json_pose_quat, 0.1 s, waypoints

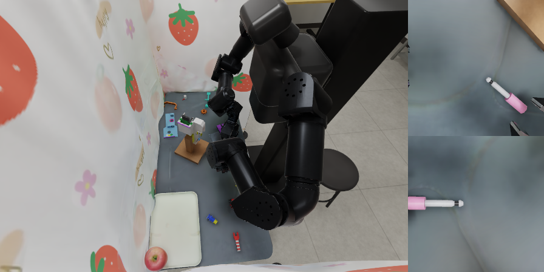R 137 13 51, 13 22 -97, 87 -50 0, 37. L 189 187 96, -13 -22 -97, -97 -16 16, 26. Camera 323 575 956, -5 -56 -83, -100 10 0
{"right": {"position": [0.137, 0.013, 0.051], "rotation": [0.064, -0.859, -0.496, -0.113], "gripper": 0.037}, "left": {"position": [0.189, 0.187, 0.096], "rotation": [0.127, 0.760, -0.637, 0.022], "gripper": 0.026}}

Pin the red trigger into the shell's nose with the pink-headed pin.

{"right": {"position": [0.139, 0.015, 0.037], "rotation": [0.065, -0.862, -0.490, -0.117]}, "left": {"position": [0.188, 0.187, 0.096], "rotation": [0.129, 0.756, -0.642, 0.022], "gripper": 0.025}}
